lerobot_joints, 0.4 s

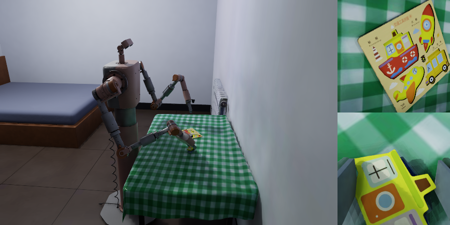R joints 118 -74 -108 -92 42 76 -25, 513 -188 38, 47 46 -75, 71 -70 1, 49. L joints -110 -89 108 -121 -31 109 -41, 492 225 155, 30 -49 -82, -1 -86 51, 78. Camera 513 -1776 863, -10 93 -34, 99 10 0
{"right_j1.pos": 118.2, "right_j2.pos": -73.5, "right_j3.pos": -107.6, "right_j4.pos": -91.6, "right_j5.pos": 41.6, "right_j6.pos": 75.7, "right_j7.pos": -25.3, "right_grip.pos": 62, "left_j1.pos": -110.0, "left_j2.pos": -88.9, "left_j3.pos": 107.8, "left_j4.pos": -121.5, "left_j5.pos": -30.7, "left_j6.pos": 108.5, "left_j7.pos": -41.2, "left_grip.pos": 100}

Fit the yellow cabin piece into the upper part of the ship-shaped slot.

{"right_j1.pos": 119.3, "right_j2.pos": -73.5, "right_j3.pos": -107.0, "right_j4.pos": -93.2, "right_j5.pos": 41.8, "right_j6.pos": 77.5, "right_j7.pos": -24.3, "right_grip.pos": 56, "left_j1.pos": -110.0, "left_j2.pos": -88.9, "left_j3.pos": 107.8, "left_j4.pos": -121.5, "left_j5.pos": -30.7, "left_j6.pos": 108.5, "left_j7.pos": -41.2, "left_grip.pos": 100}
